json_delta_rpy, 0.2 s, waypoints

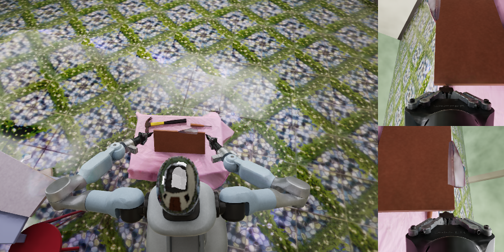R 494 -148 134, 82 43 -38, 44 -3 90, 0. L 518 226 130, 65 -58 -48, -57 5 -82, 0. Camera -109 -38 1377, 48 1 -88, -1 -100 -1

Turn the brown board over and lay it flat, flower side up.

{"right": {"position": {"x": -34.3, "y": 15.8, "z": 10.5}, "rotation": {"roll": 0.4, "pitch": -8.5, "yaw": 1.9}}, "left": {"position": {"x": -33.4, "y": -15.1, "z": 14.7}, "rotation": {"roll": -2.3, "pitch": -8.6, "yaw": -1.9}}}
